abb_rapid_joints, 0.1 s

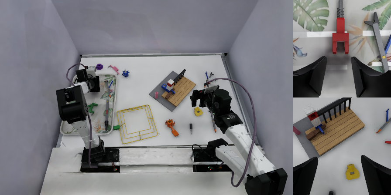R joints 14 42 32 -12 0 0, 280 -232 197, 89 23 -39, 25 -97 0, 82. L joints 15 108 62 -1 10 11, 440 398 32, 67 -1 -74, -1 -100 1, 47. Camera -173 54 959, 50 0 -87, -1 -100 0
T_ROB_R: MoveAbsJ [14.2,41.7,31.6,-12.1,-0.2,-0.1], vmax, fine, tool0;
T_ROB_R: g_MoveTo 81.8;
T_ROB_L: MoveAbsJ [14.8,108.3,61.6,-1.5,10.2,11.5], vmax, fine, tool0;
T_ROB_L: g_MoveTo 47.3;

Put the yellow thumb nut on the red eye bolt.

T_ROB_R: g_MoveTo 82.8;
T_ROB_L: MoveAbsJ [13.9,110.8,63.4,0.9,9.8,11.2], vmax, fine, tool0;
T_ROB_L: g_MoveTo 48.7;
